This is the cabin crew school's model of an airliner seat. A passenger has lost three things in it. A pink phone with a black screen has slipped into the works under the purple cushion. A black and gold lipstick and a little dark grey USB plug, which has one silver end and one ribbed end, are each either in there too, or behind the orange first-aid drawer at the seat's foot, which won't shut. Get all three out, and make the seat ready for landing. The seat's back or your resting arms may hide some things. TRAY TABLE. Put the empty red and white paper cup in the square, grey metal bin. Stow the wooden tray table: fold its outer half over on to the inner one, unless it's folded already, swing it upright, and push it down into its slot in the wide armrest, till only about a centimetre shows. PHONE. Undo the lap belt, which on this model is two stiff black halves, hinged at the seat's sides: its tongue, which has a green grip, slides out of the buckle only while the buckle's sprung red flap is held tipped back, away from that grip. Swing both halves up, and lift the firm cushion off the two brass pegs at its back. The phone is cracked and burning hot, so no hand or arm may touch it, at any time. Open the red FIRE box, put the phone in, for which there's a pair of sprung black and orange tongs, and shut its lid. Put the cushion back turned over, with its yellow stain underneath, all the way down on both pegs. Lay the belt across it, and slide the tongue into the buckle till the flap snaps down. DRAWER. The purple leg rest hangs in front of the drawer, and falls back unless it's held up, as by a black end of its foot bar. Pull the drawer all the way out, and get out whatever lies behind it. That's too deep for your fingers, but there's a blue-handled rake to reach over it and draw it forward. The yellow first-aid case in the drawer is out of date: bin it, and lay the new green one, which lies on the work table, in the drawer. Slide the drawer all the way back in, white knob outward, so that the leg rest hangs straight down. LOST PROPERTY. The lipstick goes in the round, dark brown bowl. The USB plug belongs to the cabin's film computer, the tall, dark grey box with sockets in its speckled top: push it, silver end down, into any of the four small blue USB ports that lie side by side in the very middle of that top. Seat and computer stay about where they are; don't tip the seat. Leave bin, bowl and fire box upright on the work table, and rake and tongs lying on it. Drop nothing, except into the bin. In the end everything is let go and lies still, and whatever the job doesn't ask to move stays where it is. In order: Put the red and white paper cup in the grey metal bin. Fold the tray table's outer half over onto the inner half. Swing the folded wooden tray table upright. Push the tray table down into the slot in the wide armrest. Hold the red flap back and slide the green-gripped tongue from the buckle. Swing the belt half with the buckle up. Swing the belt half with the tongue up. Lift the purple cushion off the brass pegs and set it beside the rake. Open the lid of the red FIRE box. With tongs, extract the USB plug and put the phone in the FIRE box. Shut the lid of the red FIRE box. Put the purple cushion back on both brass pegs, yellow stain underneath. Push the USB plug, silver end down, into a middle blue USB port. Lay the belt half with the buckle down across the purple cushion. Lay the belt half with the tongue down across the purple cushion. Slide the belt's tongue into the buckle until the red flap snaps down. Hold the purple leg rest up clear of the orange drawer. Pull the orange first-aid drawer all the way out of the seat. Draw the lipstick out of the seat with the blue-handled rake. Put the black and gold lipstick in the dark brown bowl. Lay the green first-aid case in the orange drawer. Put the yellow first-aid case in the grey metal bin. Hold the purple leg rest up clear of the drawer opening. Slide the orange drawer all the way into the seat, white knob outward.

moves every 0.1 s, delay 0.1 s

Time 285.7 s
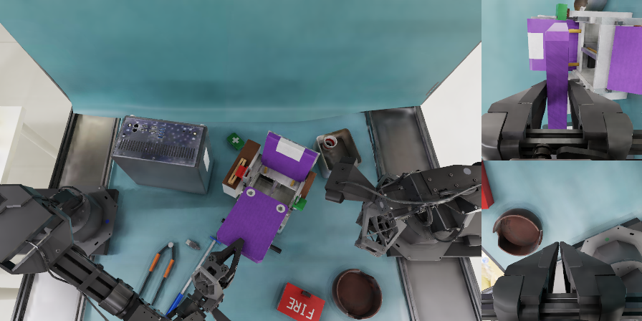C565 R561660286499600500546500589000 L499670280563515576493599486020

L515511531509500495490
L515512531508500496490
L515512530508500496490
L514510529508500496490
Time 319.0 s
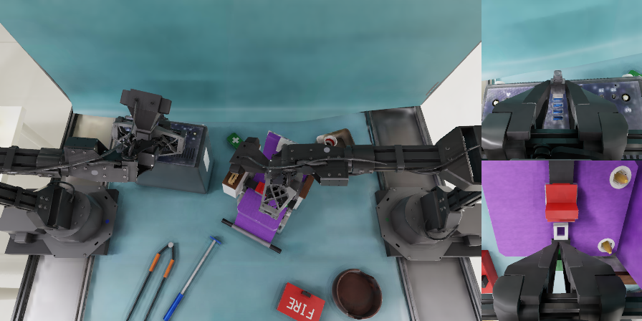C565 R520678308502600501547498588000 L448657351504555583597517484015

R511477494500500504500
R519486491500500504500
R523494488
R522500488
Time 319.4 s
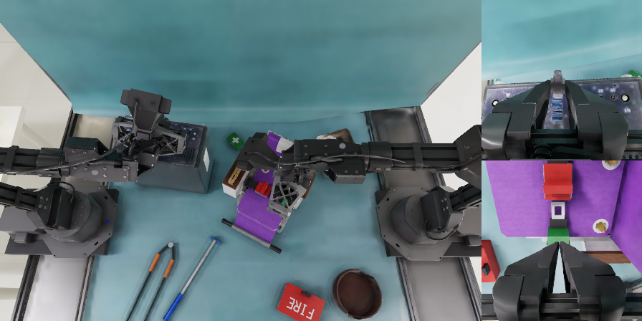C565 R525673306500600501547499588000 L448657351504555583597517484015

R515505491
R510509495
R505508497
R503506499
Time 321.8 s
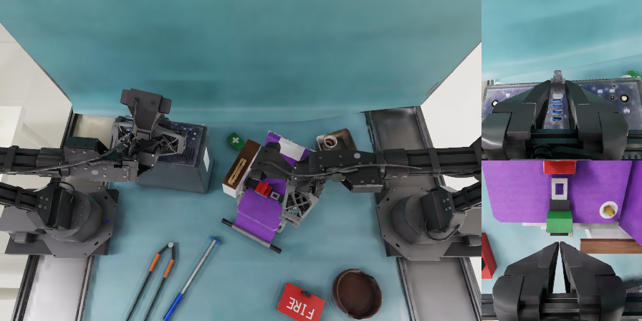C565 R530677303498600501546500589000 L448657351504555583597516484015

R499508499
R499510499500501499500
R499511499
R499511499
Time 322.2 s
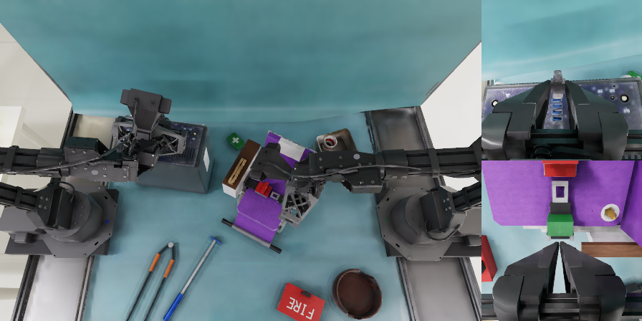C565 R529678303497600501547500588000 L448657351504555583597516484015

R497509501
R495508502
R494506502
R492504504
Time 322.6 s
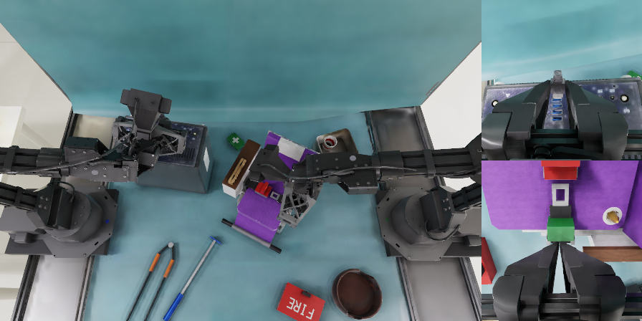C565 R529681303499600501547500588000 L448657351504555583597516484015

R490502504
R490501505
R490501506
R490501507
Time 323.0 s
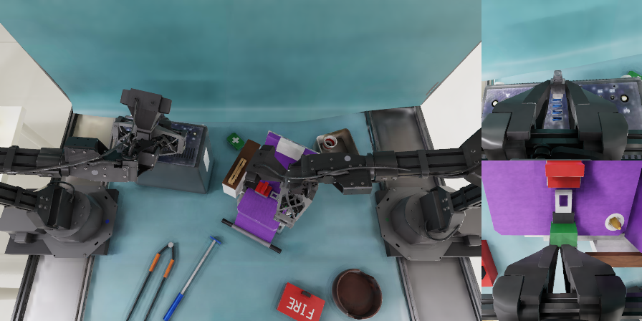C565 R527681303499600501547500588000 L448657351504555583597516484015

R490501507
R489501507
R489501507
R490501508
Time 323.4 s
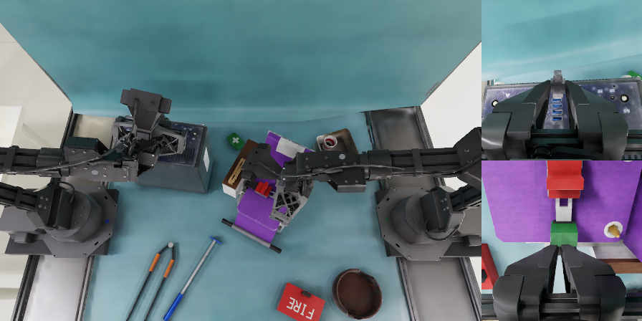C565 R524681304499600501547500588000 L448657351504555583597516484015

R489501508
R489501508
R490501507
R490501507
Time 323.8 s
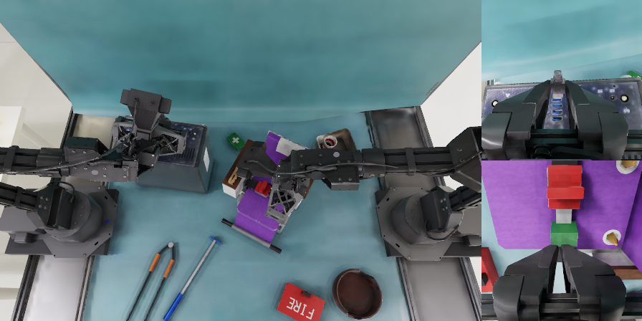C565 R522681306499600501547500588000 L448657351504555583597516484015

R491501507
R493501506
R494500506
R494501505
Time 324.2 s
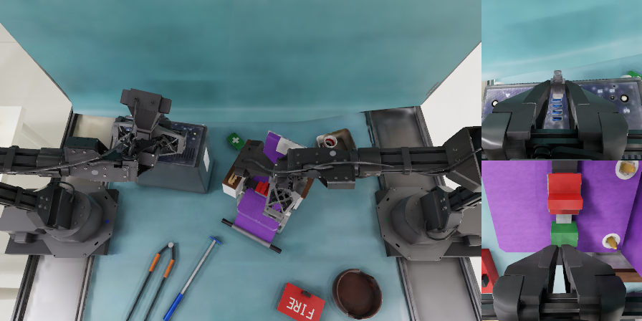C565 R522681306500600501547499588000 L448657351504555583597516484015

R494501505
R494501505
R494501505
R494501505
R494501505
R500500500500500500500
hold
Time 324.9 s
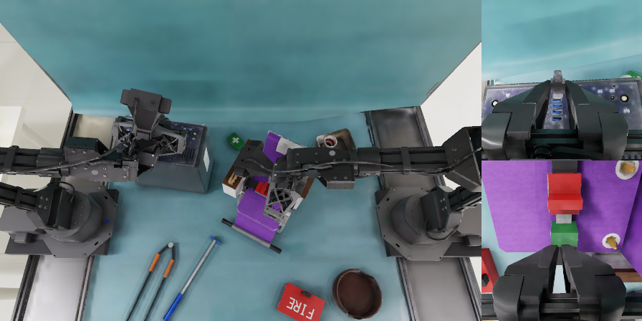C565 R522681306500600501547499588000 L448657351504555583597516484015

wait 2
R501499500
R503499499
R508497497500501501500
R513495496
R510479497
R506464498
R507465494507501500514
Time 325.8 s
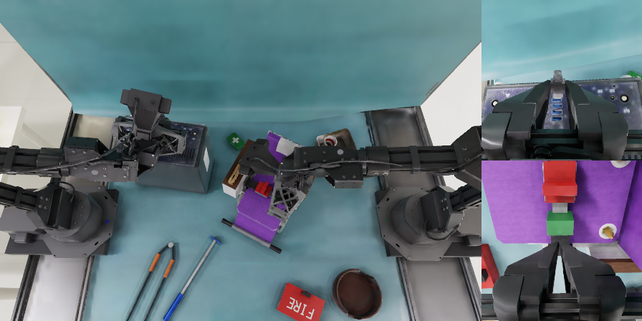C565 R525676306501600500548499588000 L448657351504555583597516484015

R509472491514503499506
R514495481526503501505
R517512475535503504500
R516526470537500512508
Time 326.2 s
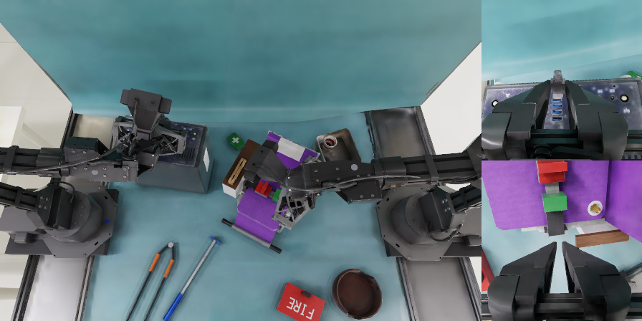C565 R528673301501596527554477581007 L448657351504555583597516484015

R513532471534497519507
R507537474526493525510
R503540476520490528506
R498543478510487527508
